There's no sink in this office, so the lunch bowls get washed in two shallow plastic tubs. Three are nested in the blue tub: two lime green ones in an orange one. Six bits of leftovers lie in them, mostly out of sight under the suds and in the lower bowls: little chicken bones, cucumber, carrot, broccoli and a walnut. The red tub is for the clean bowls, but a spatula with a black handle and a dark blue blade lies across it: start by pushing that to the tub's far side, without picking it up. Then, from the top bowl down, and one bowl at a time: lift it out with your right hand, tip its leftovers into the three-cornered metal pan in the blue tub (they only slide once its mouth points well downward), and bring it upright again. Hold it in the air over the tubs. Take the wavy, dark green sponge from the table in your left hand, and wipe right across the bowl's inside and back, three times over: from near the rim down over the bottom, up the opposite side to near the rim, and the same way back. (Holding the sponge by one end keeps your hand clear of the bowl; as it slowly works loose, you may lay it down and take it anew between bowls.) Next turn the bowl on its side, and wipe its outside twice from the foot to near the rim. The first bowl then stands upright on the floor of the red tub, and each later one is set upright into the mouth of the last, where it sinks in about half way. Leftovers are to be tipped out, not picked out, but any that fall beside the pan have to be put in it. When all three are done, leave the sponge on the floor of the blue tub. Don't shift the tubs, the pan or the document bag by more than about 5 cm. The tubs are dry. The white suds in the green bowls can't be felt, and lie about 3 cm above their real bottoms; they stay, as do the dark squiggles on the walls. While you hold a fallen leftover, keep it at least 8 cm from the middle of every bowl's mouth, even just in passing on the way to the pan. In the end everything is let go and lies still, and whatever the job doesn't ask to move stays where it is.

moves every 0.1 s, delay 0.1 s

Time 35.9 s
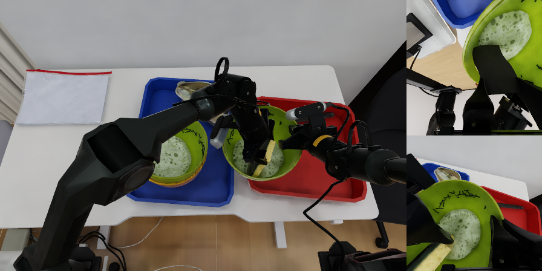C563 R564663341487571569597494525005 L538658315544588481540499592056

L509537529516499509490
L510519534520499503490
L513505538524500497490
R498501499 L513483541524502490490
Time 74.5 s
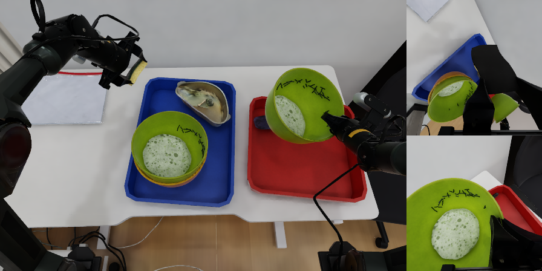C563 R598664343512569571585529457005 L451640367532587537554451568055

R552522456484509489496 L459518514489474491490
R541529462486509494496 L468514509491479492490
R525542472491509500496 L481508500493488495490
R515552479494510504496 L492504494495494497490
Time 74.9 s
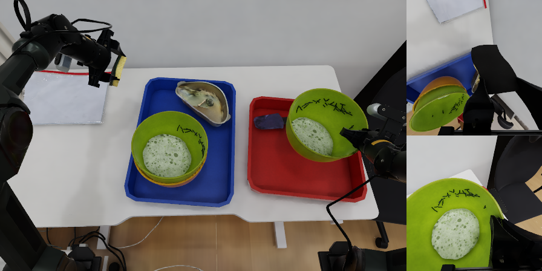C563 R612667334526573563589506456005 L439645374529587539529453583055

R509553484497511506496 L497502492495498498490
R508548485497511506496 L498501491496498498490
R508538486498511506496 L498502491495498498490
R508529485498511506496 L498502490495498498490
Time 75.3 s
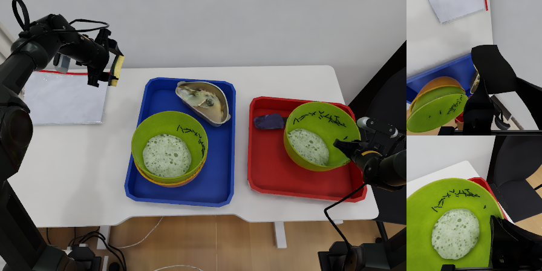C563 R614680332527574562590505456005 L438645374529587540527453584055

R508520485497511506538 L499502490495499499490
R507515484497510506538 L499502492496500499490
R507514483496510506526 L499501494
R506515482495510506507 L499500497
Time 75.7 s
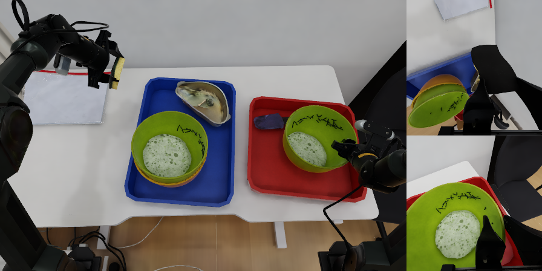C563 R614683333527572563589506455038 L438646373529588537525455586055

R506516481494510506500 L499499498
R506516481494510506500
R505514482495509506500
R504504486495506504500
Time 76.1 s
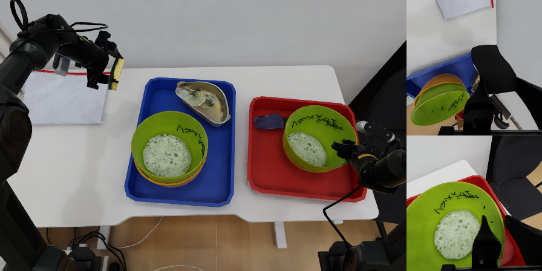C563 R615684332528574561587507451041 L438646372530588536525456586055

R503493491497504502500
R502475496
R502460499
R492460502499496499500
